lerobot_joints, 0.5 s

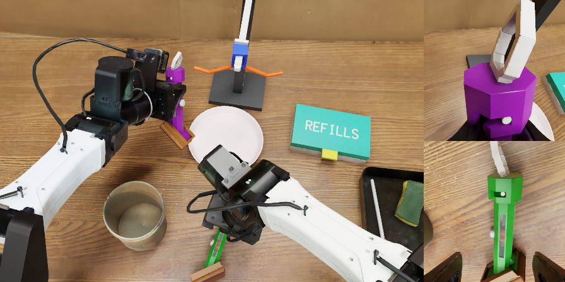R joints 42 89 61 -57 -8 62, 201 -39 96, 1 18 -98, -33 -93 -18, 55. L joints -14 98 66 1 21 -11, 464 65 195, 68 -55 -48, -43 -83 34, 25. Camera -2 -2 867, 46 -1 -89, 1 -100 1
{"right_j1.pos": 42.2, "right_j2.pos": 88.6, "right_j3.pos": 61.1, "right_j4.pos": -56.6, "right_j5.pos": -8.4, "right_j6.pos": 62.1, "right_grip.pos": 59, "left_j1.pos": -14.1, "left_j2.pos": 98.2, "left_j3.pos": 65.7, "left_j4.pos": 0.7, "left_j5.pos": 20.9, "left_j6.pos": -11.2, "left_grip.pos": 27}

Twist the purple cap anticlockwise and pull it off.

{"right_j1.pos": 34.3, "right_j2.pos": 70.5, "right_j3.pos": 73.1, "right_j4.pos": -64.3, "right_j5.pos": -21.7, "right_j6.pos": 52.8, "right_grip.pos": 81, "left_j1.pos": -11.2, "left_j2.pos": 114.0, "left_j3.pos": 89.0, "left_j4.pos": -37.4, "left_j5.pos": 47.7, "left_j6.pos": -27.8, "left_grip.pos": 0}
